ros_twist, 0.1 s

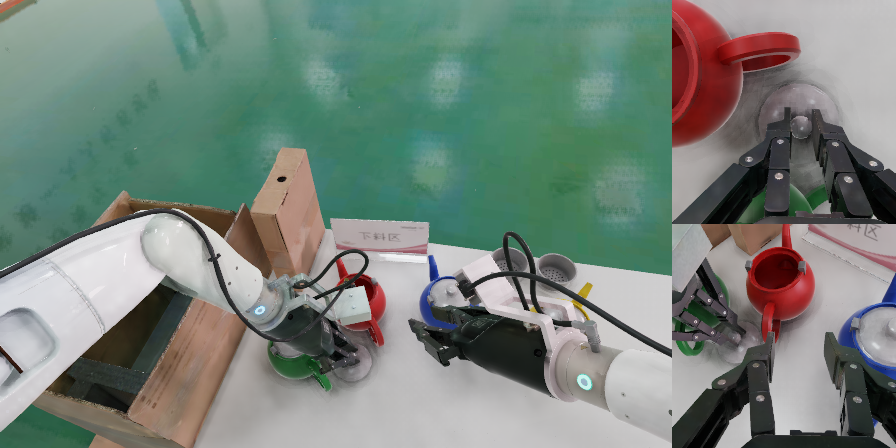R 512 61 150, 41 66 -63, 75 -64 -17, 40. L 472 182 39, 19 -36 -92, -88 -47 0, 17. Camera 204 34 734, 60 29 -75, 30 -95 -13

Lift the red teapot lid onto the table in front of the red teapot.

right_twist: {linear: {x: -0.001, y: -0.007, z: -0.001}, angular: {x: 0.00, y: 0.00, z: 0.00}}
right_gripper: {position: 0.040}
left_twist: {linear: {x: 0.001, y: -0.003, z: -0.006}, angular: {x: 0.06, y: 0.02, z: -0.02}}
left_gripper: {position: 0.040}
